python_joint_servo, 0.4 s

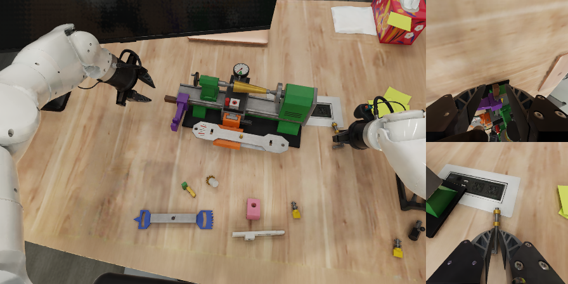R joints -29 -39 6 -57 72 35 15, 562 -346 18, 45 20 -87, 32 -95 -6, 8. L joints 3 -61 44 -34 125 26 52, 594 239 100, 25 -48 -84, 94 -8 33, 39. Camera 81 -15 802, 47 6 -88, 13 -99 0
right.servo_j([-0.503, -0.683, 0.100, -0.996, 1.254, 0.607, 0.257])
right.gripper.move(0.008)
left.servo_j([0.046, -1.057, 0.765, -0.585, 2.185, 0.459, 0.903])
left.gripper.move(0.039)

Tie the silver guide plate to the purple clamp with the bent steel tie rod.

right.servo_j([-0.477, -0.443, 0.109, -1.523, 1.218, 0.686, -0.011])
right.gripper.move(0.000)
left.gripper.move(0.040)
